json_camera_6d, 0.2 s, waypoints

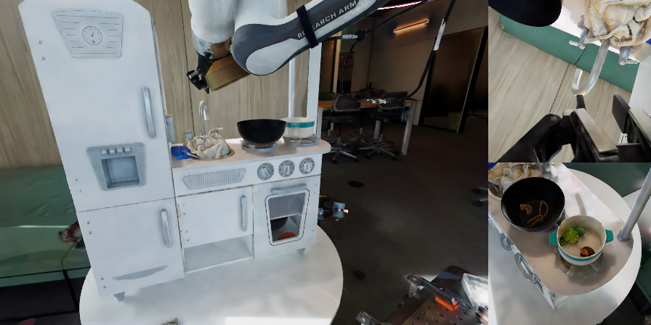R -92 -220 684, -13 27 95, -84 48 -25, 34. Camera 453, -3 -95 -31
{"arm": {"position": [-0.092, -0.220, 0.684], "rotation": [0.529, 0.834, -0.157, -0.838, 0.484, -0.253], "gripper": 0.034}}

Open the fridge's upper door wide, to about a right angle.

{"arm": {"position": [-0.129, -0.204, 0.639], "rotation": [0.428, 0.904, -0.002, -0.849, 0.401, -0.344], "gripper": 0.034}}
